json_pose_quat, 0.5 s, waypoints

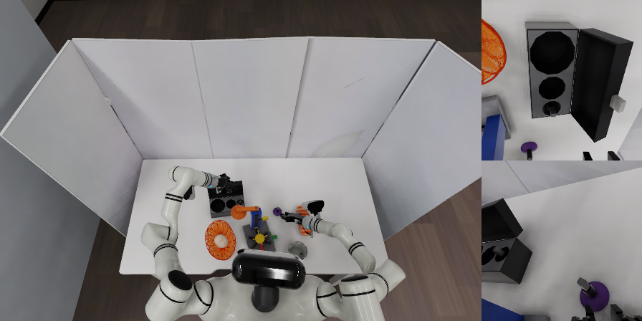R 401 -131 39, 47 58 -66, 37 -81 -45, 24. L 475 120 194, 28 -49 -82, 96 18 22, 22. Camera -84 42 1311, 52 3 -85, 2 -100 -2
{"right": {"position": [0.401, -0.131, 0.039], "rotation": [0.284, -0.905, -0.111, -0.297], "gripper": 0.024}, "left": {"position": [0.475, 0.120, 0.194], "rotation": [0.281, 0.635, 0.713, -0.093], "gripper": 0.022}}

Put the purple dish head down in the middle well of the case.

{"right": {"position": [0.404, -0.124, 0.039], "rotation": [0.195, -0.788, -0.276, -0.515]}, "left": {"position": [0.476, 0.120, 0.194], "rotation": [0.280, 0.636, 0.713, -0.093], "gripper": 0.021}}
